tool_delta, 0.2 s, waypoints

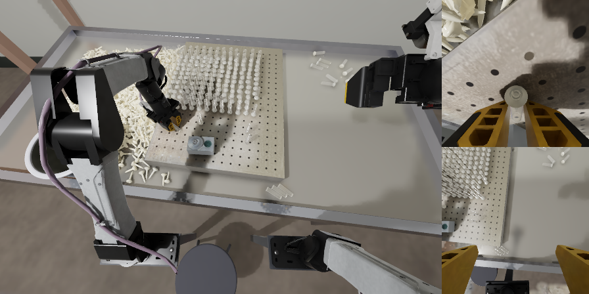R 285 241 216, 2 86 50, 100 0 -4, 94. L -182 542 347, 21 96 -16, 60 1 80, 14. Camera 608, -1 90 43, 100 1 0

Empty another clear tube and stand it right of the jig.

R500500500500500500500 L500500499499501500494
